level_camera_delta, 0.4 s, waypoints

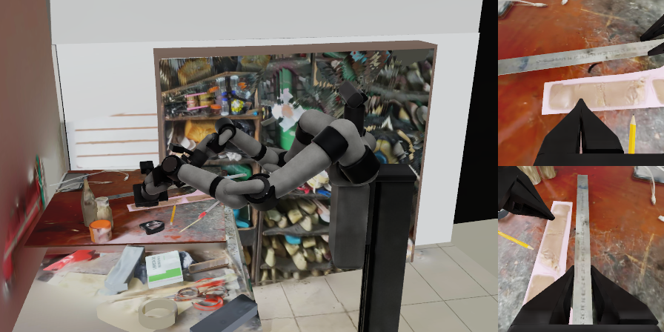R -244 703 1758, -63 71 -32, -45 0 89, 26. L -323 725 1632, -22 73 65, 95 1 30, 0. Base. Camera 740, 0 34 94, 100 0 0

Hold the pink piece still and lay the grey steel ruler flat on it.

R577511519501504500474 L503511496499498497500 B500500500
